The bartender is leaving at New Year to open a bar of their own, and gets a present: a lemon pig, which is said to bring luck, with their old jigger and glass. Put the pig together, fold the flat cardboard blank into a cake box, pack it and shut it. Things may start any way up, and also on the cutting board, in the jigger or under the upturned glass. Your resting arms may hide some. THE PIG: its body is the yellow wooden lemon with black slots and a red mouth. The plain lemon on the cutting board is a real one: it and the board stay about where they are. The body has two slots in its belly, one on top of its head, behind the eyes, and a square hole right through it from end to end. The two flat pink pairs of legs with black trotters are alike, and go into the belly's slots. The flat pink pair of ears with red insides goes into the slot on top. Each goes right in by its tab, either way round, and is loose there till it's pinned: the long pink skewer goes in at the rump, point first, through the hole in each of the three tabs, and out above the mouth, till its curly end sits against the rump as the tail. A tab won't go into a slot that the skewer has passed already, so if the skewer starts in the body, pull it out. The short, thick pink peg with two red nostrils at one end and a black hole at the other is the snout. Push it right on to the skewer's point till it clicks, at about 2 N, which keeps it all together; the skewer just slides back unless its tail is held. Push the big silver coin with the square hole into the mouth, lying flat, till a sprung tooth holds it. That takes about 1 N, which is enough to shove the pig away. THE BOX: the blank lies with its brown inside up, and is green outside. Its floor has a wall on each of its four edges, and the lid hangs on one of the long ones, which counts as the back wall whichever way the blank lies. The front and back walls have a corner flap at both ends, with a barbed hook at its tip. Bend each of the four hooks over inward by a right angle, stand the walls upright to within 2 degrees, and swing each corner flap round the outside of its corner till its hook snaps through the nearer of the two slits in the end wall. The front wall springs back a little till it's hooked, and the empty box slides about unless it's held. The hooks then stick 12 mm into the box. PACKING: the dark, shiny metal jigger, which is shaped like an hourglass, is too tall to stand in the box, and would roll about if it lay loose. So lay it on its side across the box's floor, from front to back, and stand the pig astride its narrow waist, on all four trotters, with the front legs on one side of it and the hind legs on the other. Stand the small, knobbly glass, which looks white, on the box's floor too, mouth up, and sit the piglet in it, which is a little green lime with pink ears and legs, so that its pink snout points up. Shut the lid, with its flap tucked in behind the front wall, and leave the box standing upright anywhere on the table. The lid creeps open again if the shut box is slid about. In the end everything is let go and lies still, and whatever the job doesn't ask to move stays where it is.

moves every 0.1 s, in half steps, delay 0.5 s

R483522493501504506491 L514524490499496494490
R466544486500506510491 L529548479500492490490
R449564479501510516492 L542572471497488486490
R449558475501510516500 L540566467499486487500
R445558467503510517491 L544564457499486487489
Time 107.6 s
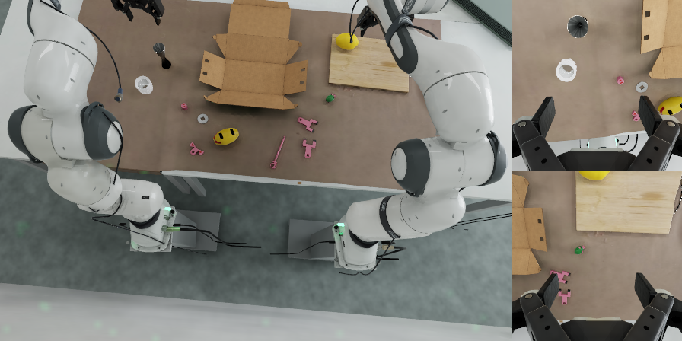C575 R596716415499600501600501490088e600660296 L414718430502600497598497480087e400661314

R442556461503512517491 L545562451500484486489
R437560457505512518492 L552566446501482484490
R448548459504510515500 L542554449502484487500
R448552459504512515491 L542556449502484487490
